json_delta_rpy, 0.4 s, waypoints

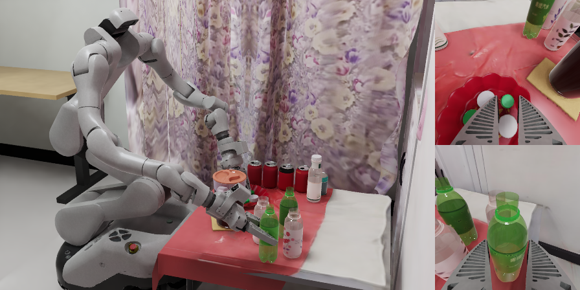R 711 -283 99, 76 35 -55, 42 -91 0, 82. L 505 80 57, 48 -29 -83, -37 -92 10, 40. Camera 1035 -1660 930, -33 88 -34, 94 35 0

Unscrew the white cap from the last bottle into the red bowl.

{"right": {"position": {"x": -31.3, "y": -13.5, "z": 23.4}, "grip": 0.72}, "left": {"position": {"x": 52.9, "y": 47.2, "z": 64.4}, "rotation": {"roll": 0.4, "pitch": -3.0, "yaw": -1.9}, "grip": 0.40}}
